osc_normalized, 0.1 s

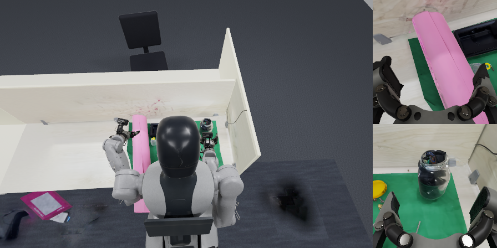R 401 -219 174, 97 -8 -22, -7 -100 6, 121. L 451 346 197, 77 -21 -60, -27 -96 -1, 121. Camera -178 -27 1397, 48 -2 -88, -5 -100 0

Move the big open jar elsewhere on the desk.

[0.024, 0.010, -0.004, -0.004, -0.014, -0.020, -1.00, 0.000, 0.000, 0.000, 0.000, 0.000, 0.000, -1.00]
